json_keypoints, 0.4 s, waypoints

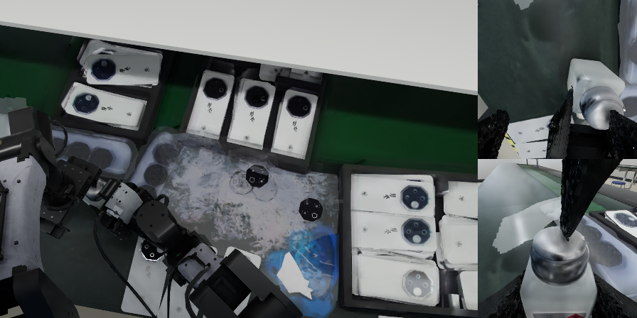R 327 314 65, 38 90 -21, 92 -39 1, 53. L 289 340 119, -1 -2 -100, 96 -29 -1, 94. Camera 102 3 951, 36 5 -93, 15 -99 0
{"right": {"points": [281.1, 205.7, 90.0, 293.1, 328.0, 64.7, 360.1, 299.9, 65.5]}, "left": {"points": [290.7, 342.1, 239.3, 343.6, 323.3, 118.9, 234.4, 356.0, 119.8]}}

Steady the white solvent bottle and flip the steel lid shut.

{"right": {"points": [279.7, 204.2, 86.7, 294.4, 324.8, 59.7, 355.4, 299.4, 60.0]}, "left": {"points": [286.6, 340.0, 232.0, 340.0, 322.7, 111.6, 230.9, 355.5, 112.4]}}
